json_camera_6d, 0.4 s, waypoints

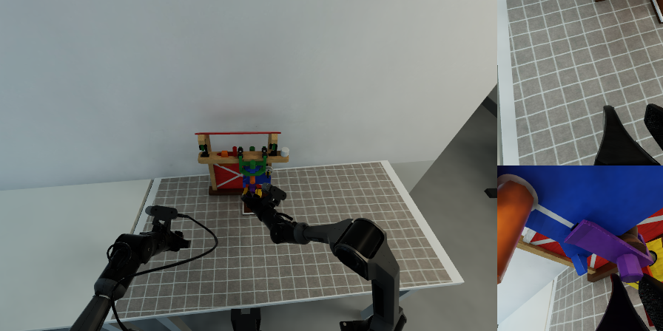R 9 110 925, -39 -38 84, 72 45 53, 16. L -226 220 777, 11 19 98, 98 13 -13, 32. Camera 889, 0 -67 -75
{"right": {"position": [0.009, 0.110, 0.925], "rotation": [0.579, -0.810, -0.097, 0.717, 0.449, 0.533], "gripper": 0.016}, "left": {"position": [-0.226, 0.220, 0.777], "rotation": [0.151, -0.973, 0.174, 0.983, 0.129, -0.133], "gripper": 0.032}}

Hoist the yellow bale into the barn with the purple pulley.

{"right": {"position": [0.026, 0.106, 0.922], "rotation": [0.597, -0.796, -0.104, 0.706, 0.459, 0.540], "gripper": 0.000}, "left": {"position": [-0.226, 0.220, 0.777], "rotation": [0.150, -0.973, 0.173, 0.983, 0.128, -0.132], "gripper": 0.031}}
